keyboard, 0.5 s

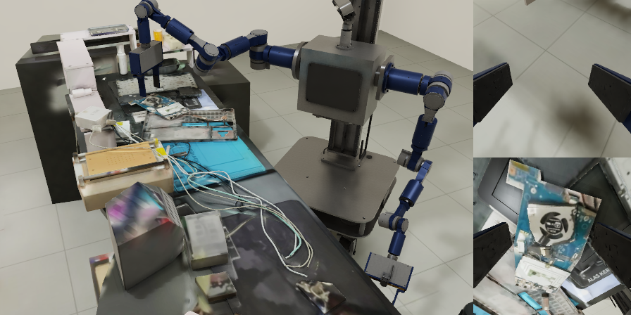R -340 783 1716, -1 100 0, 43 0 90, 86. L 497 1352 1129, -35 69 -63, -88 -2 48, 86. Base. Head -58 29. Camera 865, 0 54 84, 100 0 0

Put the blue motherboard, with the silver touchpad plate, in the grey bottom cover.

R> f27 i2 e1 j1
